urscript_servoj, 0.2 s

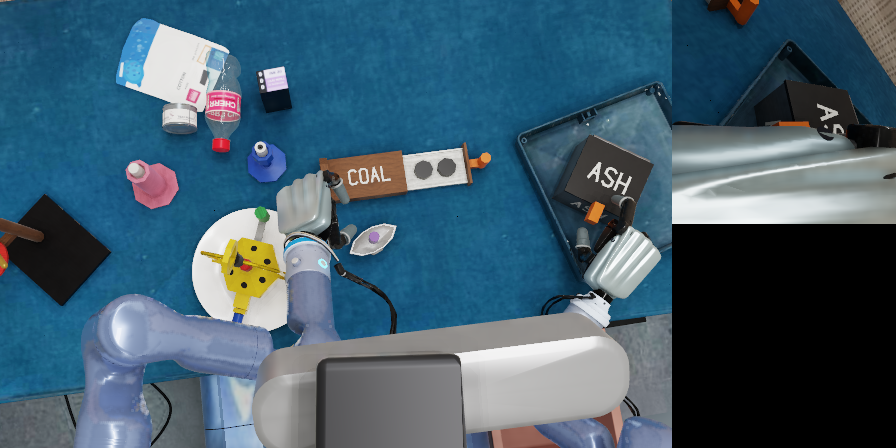R joints 3 -116 25 -61 -64 100 -23, 389 -421 85, 79 21 -57, 58 -57 59, 61, tips -36 73 135, -34 152 133, -28 83 92, -42 84 79, -72 97 92. L joints -94 -103 -31 -93 -26 84 32, 412 -24 145, -5 -70 -71, 96 17 -23, 37, tips 17 78 125, 15 137 127, 15 85 84, 29 85 71, 58 99 87. Camera 239 3 1121, 16 -1 -99, -6 -100 0
servoj([0.0504, -2.0269, 0.4322, -1.0645, -1.1257, 1.7374, -0.4065]) # right
rq_move(85) # right
set_thumb([-0.036, 0.073, 0.135]) # right
set_index([-0.034, 0.152, 0.133]) # right
set_middle([-0.028, 0.083, 0.092]) # right
set_ring([-0.042, 0.084, 0.079]) # right
set_little([-0.072, 0.097, 0.092]) # right
servoj([-1.6454, -1.8030, -0.5370, -1.6277, -0.4620, 1.4713, 0.5656]) # left
rq_move(152) # left
set_thumb([0.017, 0.078, 0.125]) # left
set_index([0.015, 0.137, 0.127]) # left
set_middle([0.015, 0.085, 0.084]) # left
set_ring([0.029, 0.085, 0.071]) # left
set_little([0.058, 0.099, 0.087]) # left

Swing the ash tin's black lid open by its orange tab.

rq_move(66) # right
servoj([-1.6062, -1.8624, -0.4746, -1.6067, -0.3778, 1.4248, 0.5200]) # left
rq_move(134) # left
set_thumb([0.017, 0.079, 0.125]) # left
